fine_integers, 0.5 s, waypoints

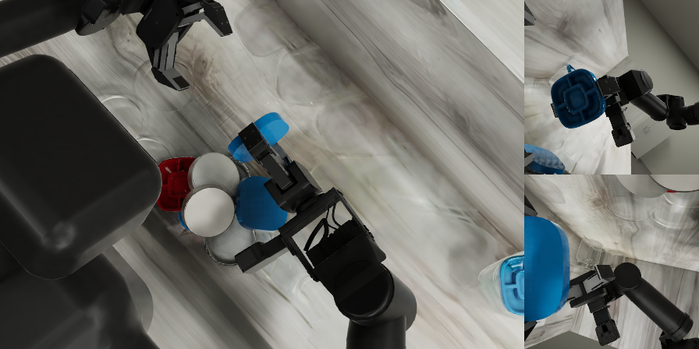R 293 -5 187, 15 97 -17, -22 20 95, 89. L 311 110 197, -1 -100 -1, -79 2 -62, 107. Camera 145 -180 1201, 11 12 -99, 74 -68 0
29324,-499,18660,-1097,22182,18349,8883,31059,10968,19727,8104,-16953,16640,10660

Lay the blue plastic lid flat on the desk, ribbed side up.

31690,234,20005,-3380,20677,18901,7504,32032,5713,20347,8650,-16289,16198,10660
